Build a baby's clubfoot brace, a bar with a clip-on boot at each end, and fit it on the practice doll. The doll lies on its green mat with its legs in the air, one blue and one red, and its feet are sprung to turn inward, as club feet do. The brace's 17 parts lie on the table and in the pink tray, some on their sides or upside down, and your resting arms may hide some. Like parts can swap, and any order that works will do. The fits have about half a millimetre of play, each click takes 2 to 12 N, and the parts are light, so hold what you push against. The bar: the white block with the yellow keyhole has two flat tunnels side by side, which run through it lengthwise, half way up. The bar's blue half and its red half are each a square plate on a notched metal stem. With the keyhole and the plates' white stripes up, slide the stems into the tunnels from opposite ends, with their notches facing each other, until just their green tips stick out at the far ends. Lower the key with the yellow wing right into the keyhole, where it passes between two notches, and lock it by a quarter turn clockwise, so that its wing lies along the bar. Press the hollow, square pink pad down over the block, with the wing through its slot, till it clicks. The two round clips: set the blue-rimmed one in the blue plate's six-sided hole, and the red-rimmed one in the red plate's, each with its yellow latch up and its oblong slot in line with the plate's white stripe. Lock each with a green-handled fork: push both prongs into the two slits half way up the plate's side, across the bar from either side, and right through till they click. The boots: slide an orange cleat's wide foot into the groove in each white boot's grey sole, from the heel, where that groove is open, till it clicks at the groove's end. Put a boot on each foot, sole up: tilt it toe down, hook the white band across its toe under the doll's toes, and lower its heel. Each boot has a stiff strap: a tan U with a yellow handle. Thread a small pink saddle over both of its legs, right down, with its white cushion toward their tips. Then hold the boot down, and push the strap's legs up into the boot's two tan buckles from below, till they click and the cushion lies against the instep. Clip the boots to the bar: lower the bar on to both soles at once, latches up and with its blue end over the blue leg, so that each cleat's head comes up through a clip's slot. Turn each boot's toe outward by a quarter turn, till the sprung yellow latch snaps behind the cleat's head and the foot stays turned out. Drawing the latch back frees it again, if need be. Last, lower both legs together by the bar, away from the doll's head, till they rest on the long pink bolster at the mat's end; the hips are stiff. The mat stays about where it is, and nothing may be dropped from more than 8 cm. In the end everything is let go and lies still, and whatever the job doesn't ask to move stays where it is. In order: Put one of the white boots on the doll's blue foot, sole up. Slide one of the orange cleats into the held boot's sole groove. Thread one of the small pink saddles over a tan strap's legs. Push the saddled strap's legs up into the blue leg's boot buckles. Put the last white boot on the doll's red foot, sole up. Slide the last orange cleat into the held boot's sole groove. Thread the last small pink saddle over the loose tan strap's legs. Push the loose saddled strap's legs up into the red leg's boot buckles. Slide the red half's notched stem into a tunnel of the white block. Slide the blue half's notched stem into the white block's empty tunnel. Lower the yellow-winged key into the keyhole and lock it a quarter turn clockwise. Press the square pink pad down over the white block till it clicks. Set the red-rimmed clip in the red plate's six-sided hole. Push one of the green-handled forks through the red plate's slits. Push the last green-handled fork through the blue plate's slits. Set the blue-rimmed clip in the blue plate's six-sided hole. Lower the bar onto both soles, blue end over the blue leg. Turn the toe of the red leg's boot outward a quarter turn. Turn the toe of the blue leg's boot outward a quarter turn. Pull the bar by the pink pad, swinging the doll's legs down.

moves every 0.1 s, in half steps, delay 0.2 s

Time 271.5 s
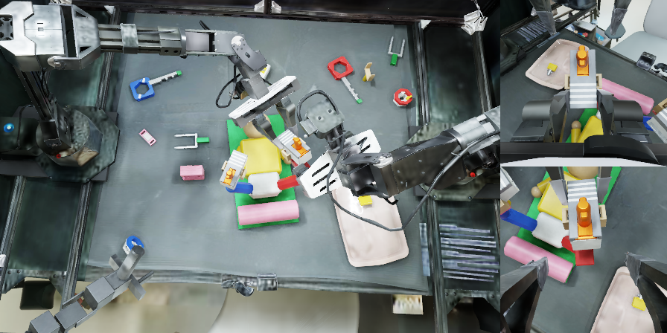C574 R530670302472587540583501556070 L522683313549561437419504441031

R501506503 L502494484
R502506501 L501496486
R502506501 L502494488
R501506503 L502494488
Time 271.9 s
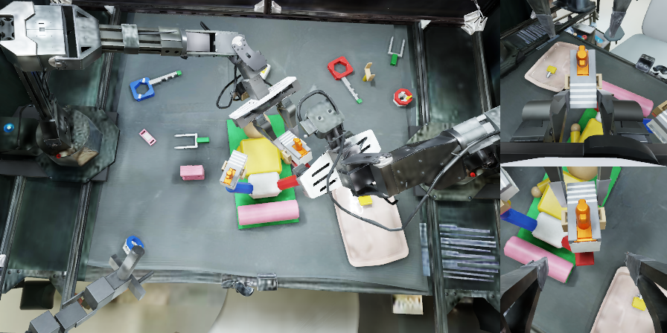C574 R530670302472587540583501556070 L523683312549559436419504441031

R501504503 L502494490
R502506501 L502496490
R502506501 L502494490
R501506503 L502494490
R503506503 L502496490
R502504501 L502496490
R501506503 L502496490
R502506501 L502496490
R501504503 L502494490
R501506503 L503496493
R502506501 L501496496
R501504503 L503494499
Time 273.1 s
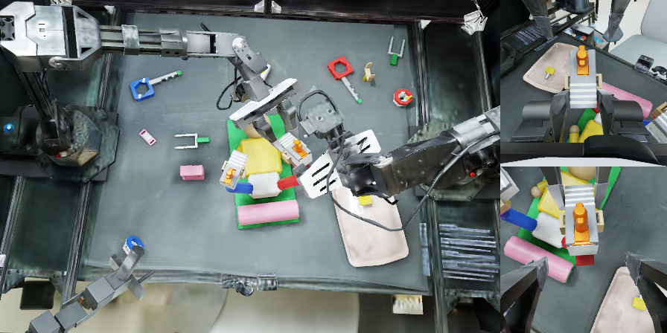C574 R530670302472587540583501556070 L523683311549559436419503442031

R503504503 L503494499
R502506501 L503496499
R502506501 L501494496
R501506503 L503494499
R502506501 L503494499
R502506501 L503494499
R501506503 L503496499
R502506501 L503496499
R501506503 L503498499
R504504501 L503496499
R502506501 L503496499
R503506503 L503496499
R504504501
R502506501 L503496499
R502506501 L502496501
R501504503
R501506503
R502506501 L501500503
R502506501 L502502507503498499490
R502506501 L502500507
R501506503 L500502504
R501506503 L499502504
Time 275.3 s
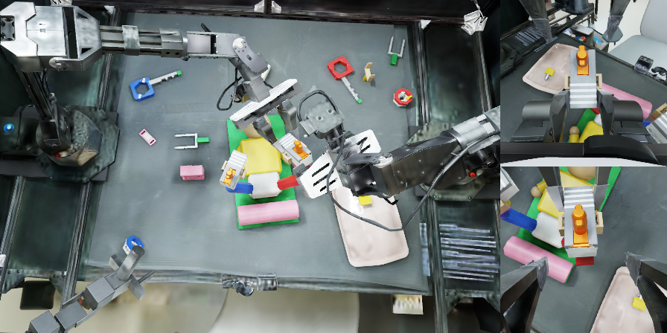C574 R530670302472587540583501556070 L523682311549559435419504442031

R502504501
R502506501
R502506501
R502504501
R502504501
R502504501
R502504501
R502506501
R502504501
L500496500
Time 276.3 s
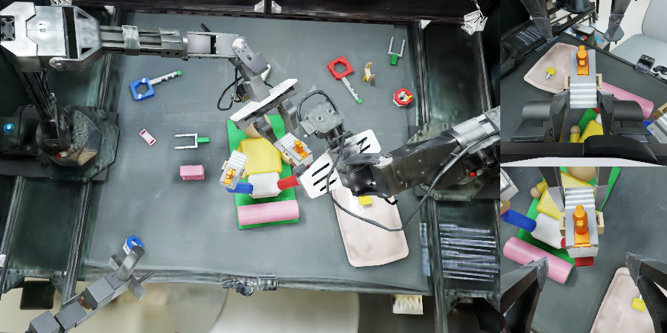C574 R530670303472587540583501556070 L523683311549559436419504442031

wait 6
L502500501
L503504499
L501506498
L501508498
L503508499
L501510496
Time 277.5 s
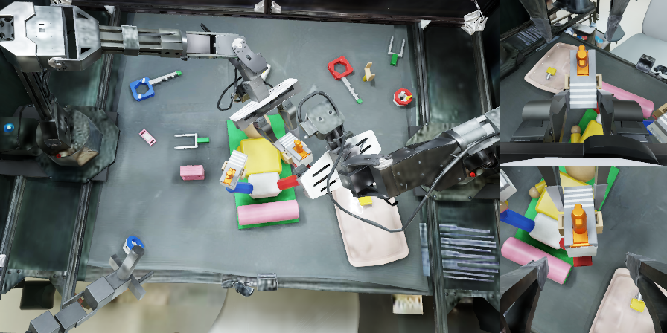C574 R530670303472587541583500556070 L523683311549559436419505442031

L503508497
L501508496
L501506496
L501508496
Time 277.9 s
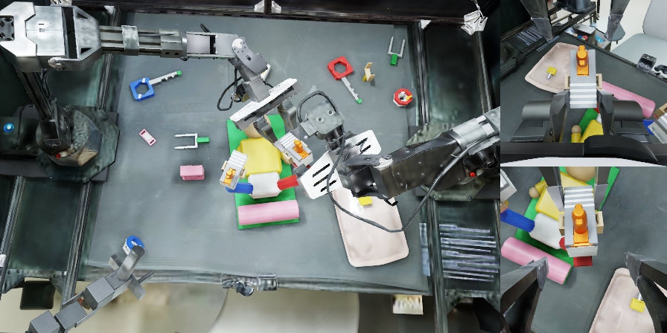C574 R530671303472587541583500556070 L523683312550559437419505441031

L504512495
L505518493
L504522491
L504526489
L504524489
L502524488
L500526489498502506490
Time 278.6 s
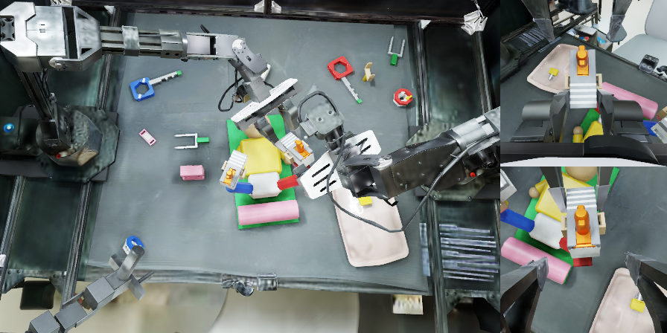C574 R530671303472587541583500556070 L524683312551558437420506441031

L500524489
L500526489
L498526489
L498526489500504504490
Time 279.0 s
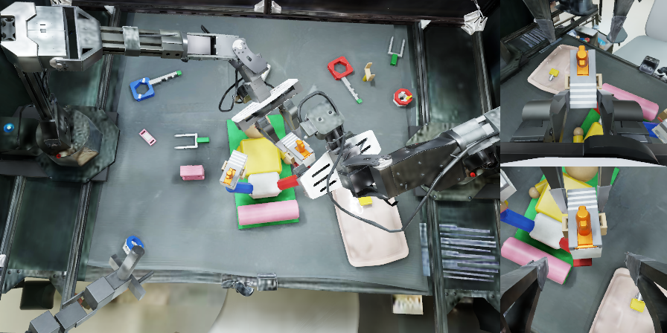C574 R530671303472587541583500556070 L524683311552558437420506440031

L497526490500504504490
L499526491500502506490
L497526490500502506490
L498526489500502506490
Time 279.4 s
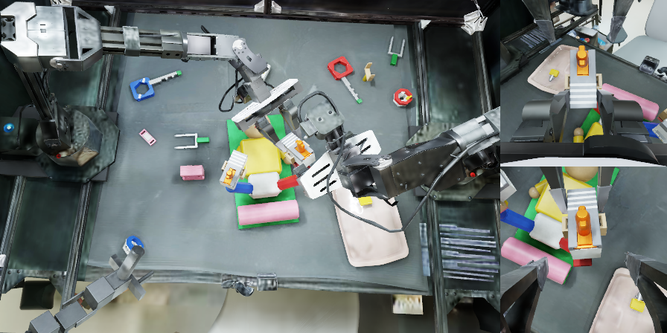C574 R530671303472587541583500556070 L524683311552558437420507441031

L497526490500502506490
L500524489500502506490
L497520492500504506490
L492518493499504508490
L491514495499504508490
L493510497499502508490
L493508502501502509490
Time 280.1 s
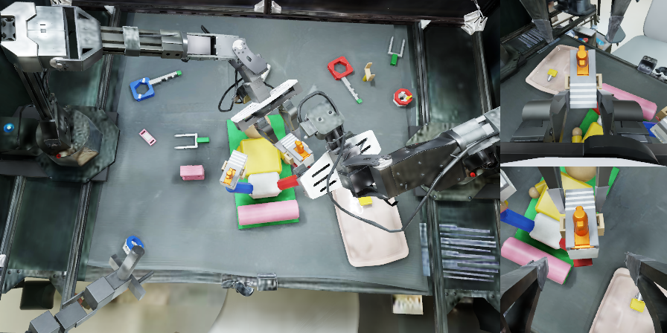C574 R530671303472587541583500556070 L523683311550558436419505441031

L492502503502502507490
L497502503
L499502502
L503502503
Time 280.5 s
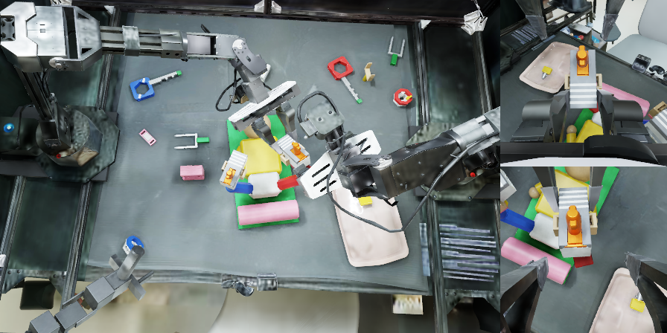C574 R530671303472587541583500556070 L522683310547559435418502443031

L505500504
L506504502
L506508500
L507510498
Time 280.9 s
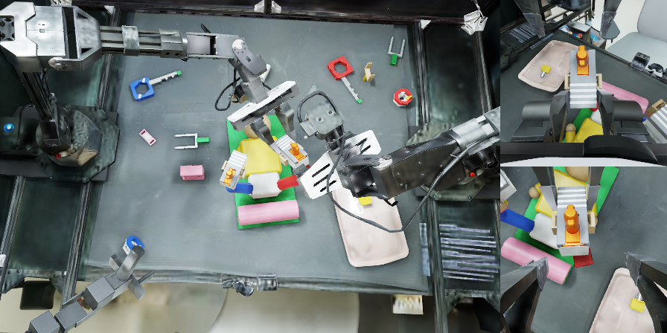C574 R530671303472587541583500556070 L521684310546560435418502443031

L508512497
L507512498
L506512496
L504514495
L504512495
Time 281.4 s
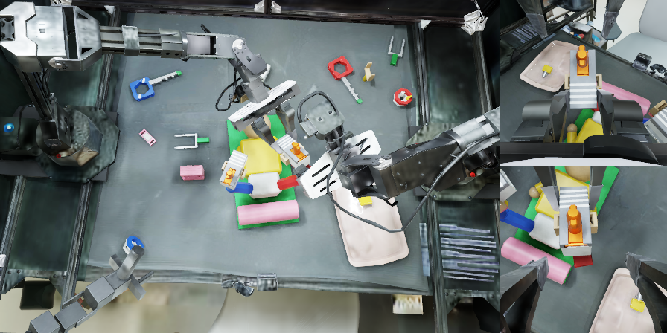C574 R530671303472587541583500556070 L522684311547560435418503443031

L504512495
L504512495
L503512497
L504510495
L504512495
L504510495
L503512497
L503510497
L502512494
L503512497
L503512497
L503508497
L503510497
L503510497
L503508497
L506510496
L510514495500500500490
L512514496501498498490
L513514494
L509510493
L505510493
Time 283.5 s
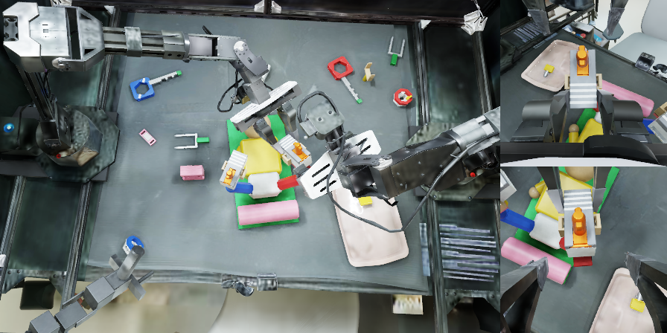C574 R530671303472587541583500556070 L523685311548560436419503442031

L505506498
L503506497
L503504497
L503504497
L503504497
L504504495
L503504497
L503500497
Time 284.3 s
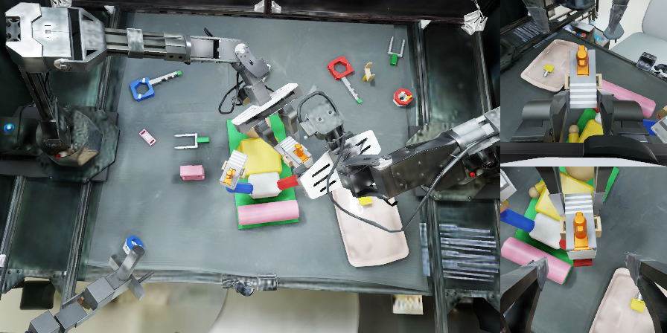C574 R530671303472587541583500556070 L523686310548560436419503442031

L503498499
L503498499
hold
L503498499
hold
hold
L503498499
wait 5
L506500496
L509498488503500499490
L506502490
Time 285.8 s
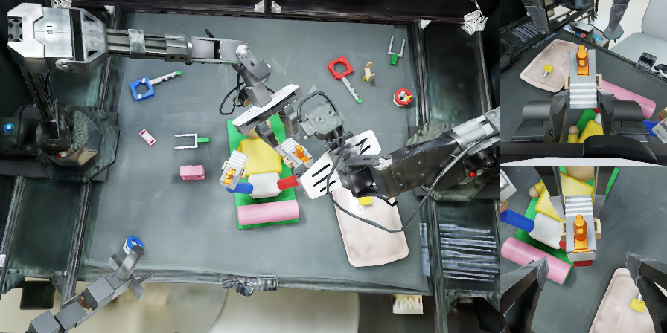C574 R530671303472587541583500556070 L524686310548560436419503442031

L507502488
L508502490503498503490
L507500492
L505502493513498510490
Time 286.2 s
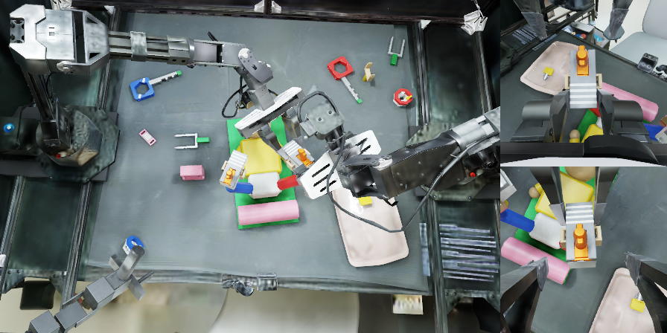C574 R530671303472587541583500556070 L525686308548560436418504442031

L504504495523498518490
L504504495520500514490
L502502494510502506490
L503500497
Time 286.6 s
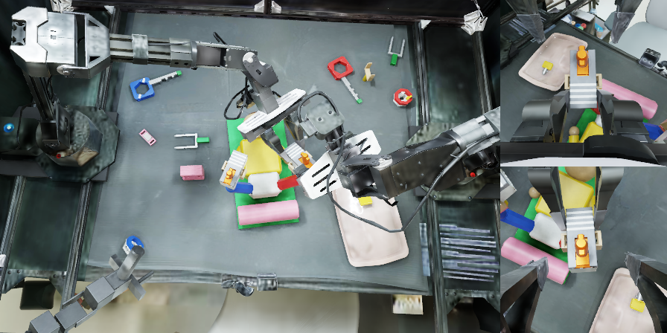C574 R530671303472587541583500556070 L526686307544568442419503442031

L504500495
L504500495
L504500495
L502500494
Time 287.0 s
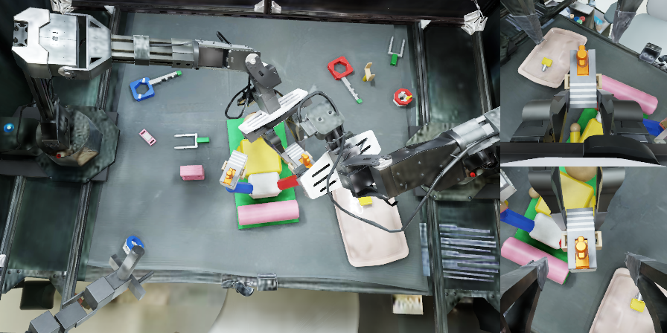C574 R530671303472587541583500556070 L526686307542571444418504443031

L502498494
L503500497
L503500497
L503498497
L503500497
L503500497
L503500497
L503498497
L503500497
L502500494
L501502496508498507490
L501504496518496514490
L501506496523498518490
L502506501527500519490
L500508500527500519490
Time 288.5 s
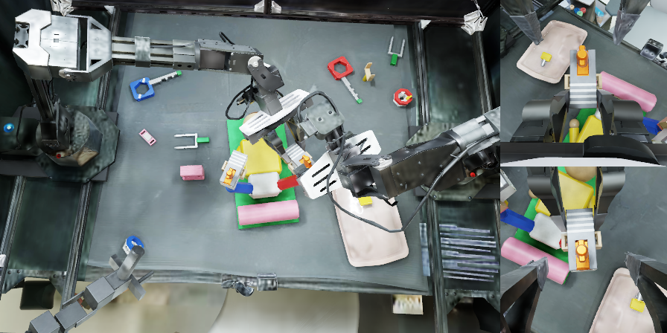C574 R530671303472587541583500556070 L526687307539577449419503442031

L500508500528500517490
L502508501518500509490
L502504501509500504490
hold
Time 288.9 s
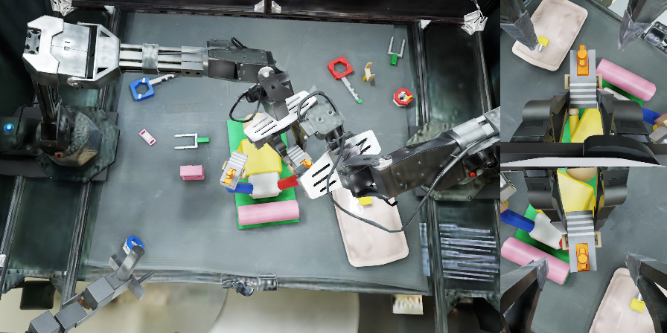C574 R530671303472587541583500556070 L526687308530587461418502442031

L502504501
L502504501
L502504501
hold
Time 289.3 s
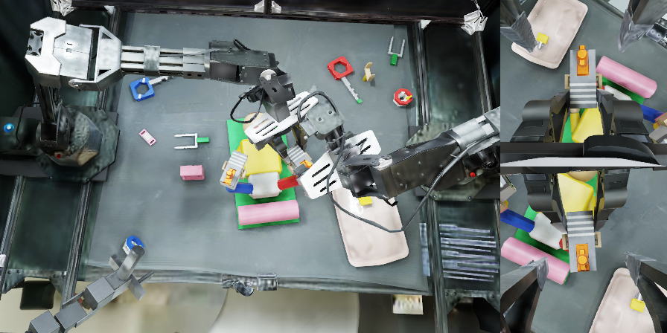C574 R530671303472587541583500556070 L526687308529588463418503443031

R500500500500500500487 L502500501500500500535
R498500499500500500486 L500502500500500500535
R498500499500500500492 L499500502500500500530
L499502504502500501510
L497502507
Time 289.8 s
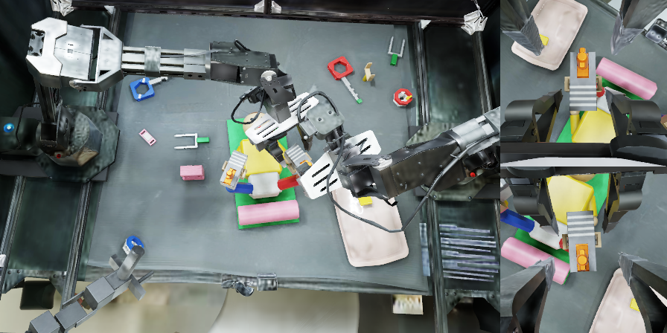C574 R530671303472587541583500556057 L526687307529588462418503443060

R500500500 L497502507
R499500502 L487478516
L479454526
L460456549508508501500
L447460563514516497500
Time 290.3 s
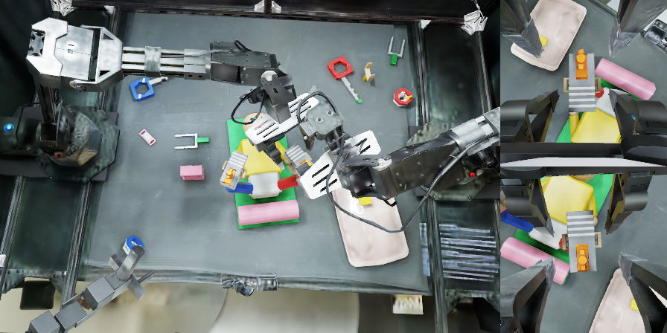C574 R530671303472587541583500556057 L525687307528588462418502443065

L435494567519524497500
L428524562520528499500
L441528546515522500500
L441532546514522501500
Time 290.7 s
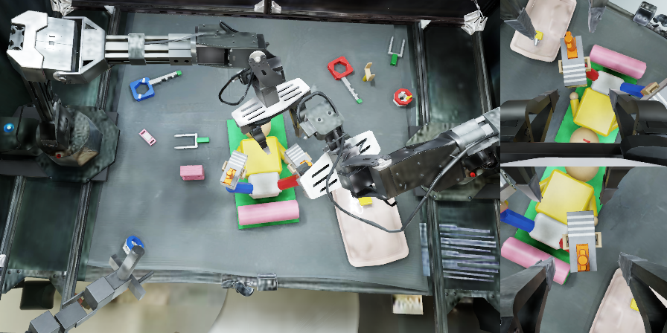C574 R530671303472587541583500556057 L518683314525590465411507454065

L432536547516526502500
R500502500 L441530541514522501500
R489504528507500503500 L442528539512520502500
R478510556513498505500 L441530537512522502500
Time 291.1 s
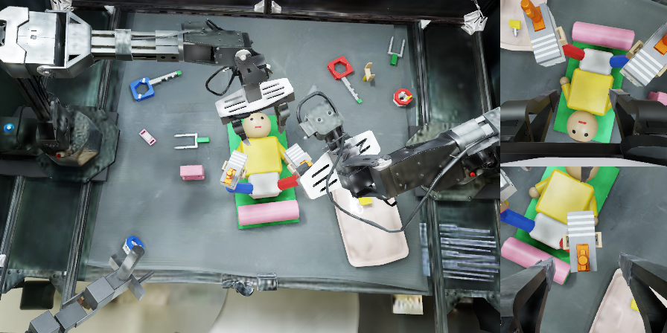C574 R530671303472587541583500556057 L508688319520593468405510469065

R471510579517498507500 L435532539512524502500
R480508561513500505500 L451522532509516504500
R482506562513498505500 L450524530509516504500
R482508568515496506500 L442526529509520504500
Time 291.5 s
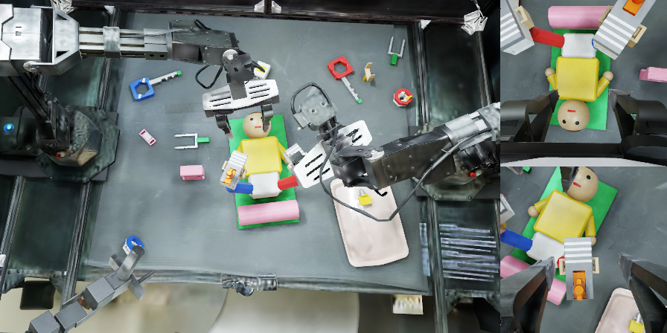C574 R526672311469583546582499557057 L500692323516594471402511484065

R480508584519496507500 L433532534511524504500
R485502565513498505500 L448524529507516505500
R491500563514496503500 L446524528507518505500
R490500569516492504500 L438528527509522505500
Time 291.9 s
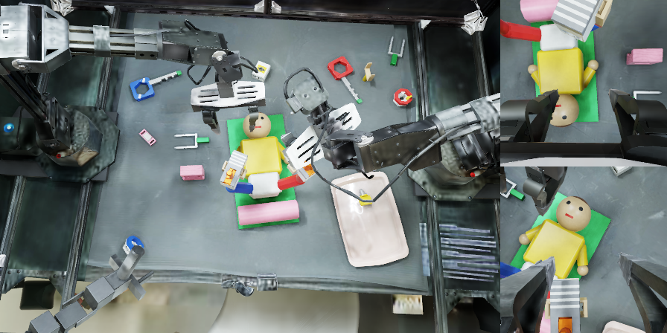C574 R523674322465578553581496559057 L493696326512596473401511497065

R489502584519492505500 L430530531509524505500
R494496564513496505500 L445524526507516505500
R499494564514494503500 L445524526507516505500
R501494569516490502500 L435530524506522507500
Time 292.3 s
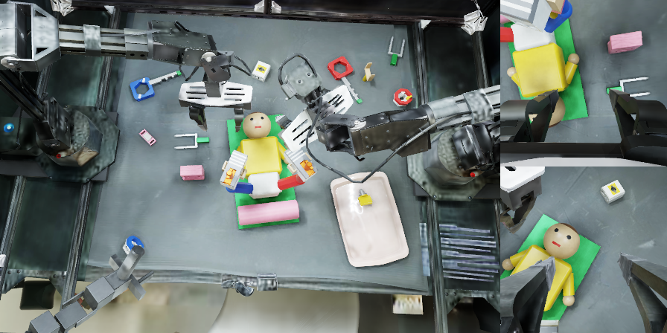C574 R520676333462572558579491561057 L485700328507597475401510510065

R499496585520490504500 L427534527506526507500
R502496565514494503500 L444526521504518506500
R504490562511492504500 L443524521504518506500
R505484569512490507500 L433528519503522508500
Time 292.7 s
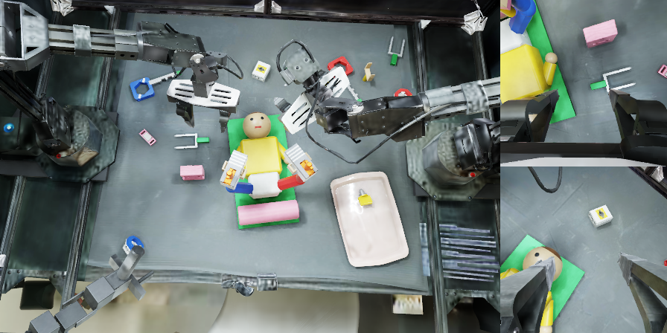C574 R520677345459566563575485564057 L476703330503597477403509523065

R508478585513490510500 L423530521505526508500
R508482563510494506500 L441526518503518508500
R512476558509492510500 L440524515503518508500
R515466562510488513500 L430528515503522508500
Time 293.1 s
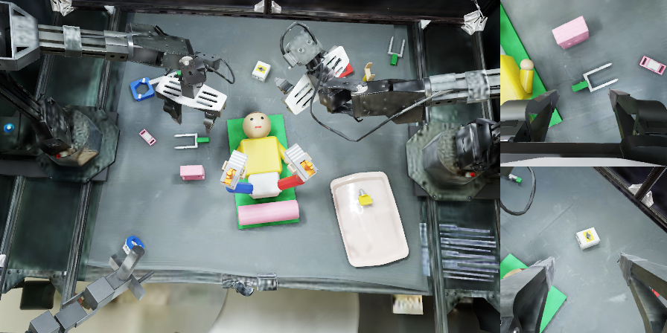C574 R520675357453560565572482567057 L468706332498598478407506536065

R519460578511486517500 L420530518502526507500
R518470559508492512500 L440524515502518507500
R522464549508492514500 L441524513502518507500
R524454544509488516500 L431526512501522509500
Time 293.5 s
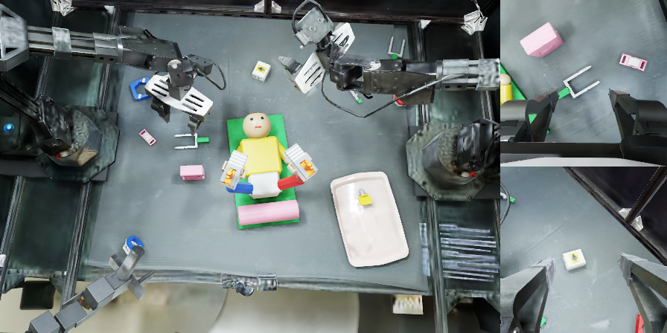C574 R522671368445553565568483571057 L459709333494598479412505548065

R533444558510486519500 L418530511500526511500
R526460544508492514500 L438524510501516509500
R531458536509492514500 L460516508502508507500
R536450529511486517500 L476512508500504506500
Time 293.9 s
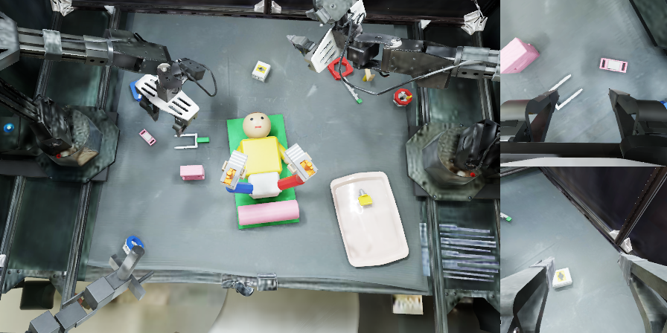C574 R526664376437544563564484575057 L451712334490598481419503559065

R549440539512486520500 L478510506500502506500
R559438536516486519500 L479510505500500506500
R563442525517484517500 L479510505500500506500
R561444515518484515500 L479510505500502506500
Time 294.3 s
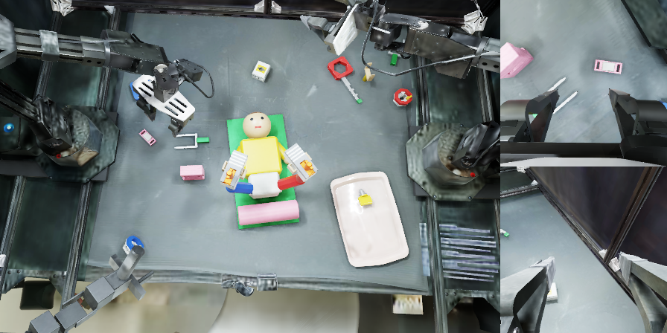C574 R532656382428534561559483579057 L449713334489598481421503561065

R563450503519484512500 L479510505500500506500
R569456493520482510500 L479510505500500506500
R564462491518484509500 L477510504500502506500
R568482486519482501500 L479510505500500506500
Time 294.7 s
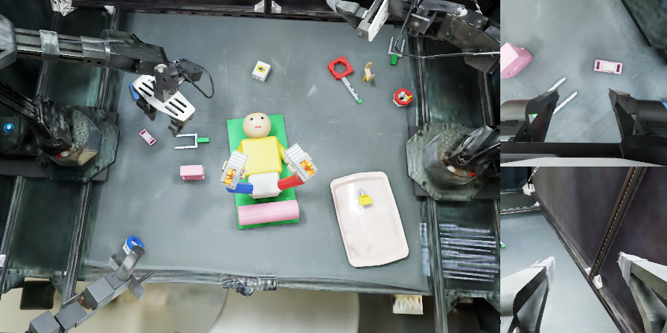C574 R543646384420520556551477583057 L449713334489598481421503561065

R571498476519478495500 L478510506500500506500
R559504480515484495500 L481508505500500506500
R548532493506486490500 L481508505
R539556498500486485500 L479510505500500506500
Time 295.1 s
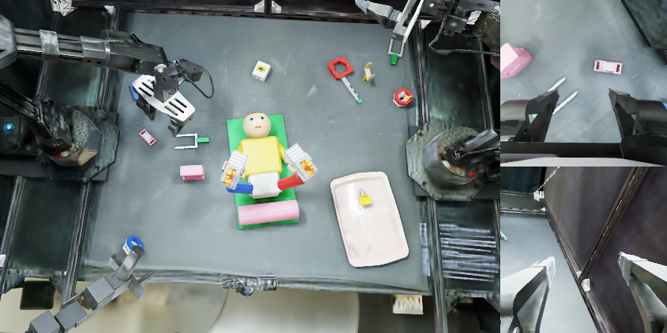C574 R555643381413514548541465584057 L449713334489598481421503561065

R541562505498488484500 L479510505500500506500
R535568516493492484500 L481508505
R528576522489492485500 L481508505500502506500
R522572521486494486500 L479510505500500506500
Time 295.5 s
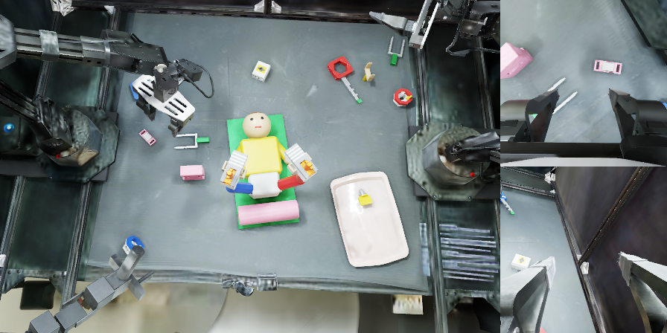C574 R563651380412522541529458586057 L449713335489598481421503561065

R524574522484496487500 L481510505
R523576524484496487500 L479510505500500506500
R521568523485496490500 L479510505500500506500
R525568518485496490500 L481508505500500506500
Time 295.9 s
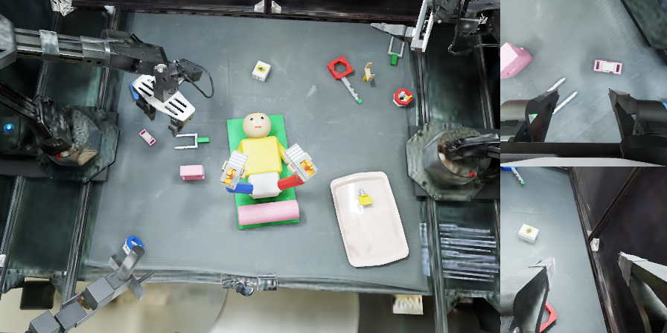C574 R567664383413534535520460589057 L449713335489598481421503561065

R526570515484494492500 L481508505
R526562516486494492500 L479510505500500506500
R526564510483494493500 L481508505
R529566507483492493500 L479510505500500506500
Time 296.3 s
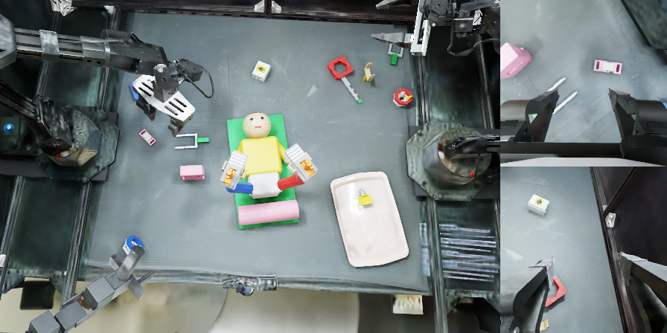C574 R571677385415544528513466593057 L449713335489598481421503561065

R529556509484494496500 L479510505500500506500
R531558503484494498500 L481508505
R533562498482492497500 L481508505500502506500
R531556497484492498500 L481510505500500506500
